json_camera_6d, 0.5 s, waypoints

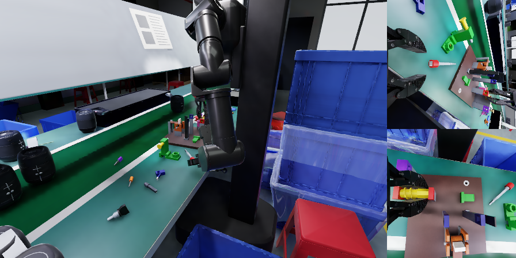R 62 -69 1269, 6 99 10, -94 2 35, 24. L 19 151 913, -27 23 93, 94 -13 31, 55. Camera 533, 0 -92 -38
{"right": {"position": [0.062, -0.069, 1.269], "rotation": [-0.344, 0.119, -0.931, -0.937, 0.024, 0.349], "gripper": 0.024}, "left": {"position": [0.019, 0.151, 0.913], "rotation": [-0.191, -0.965, 0.183, 0.944, -0.129, 0.305], "gripper": 0.055}}

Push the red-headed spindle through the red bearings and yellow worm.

{"right": {"position": [0.062, -0.070, 1.269], "rotation": [-0.343, 0.118, -0.932, -0.937, 0.026, 0.348], "gripper": 0.000}, "left": {"position": [0.002, 0.152, 0.963], "rotation": [-0.186, -0.970, 0.158, 0.941, -0.130, 0.313], "gripper": 0.056}}
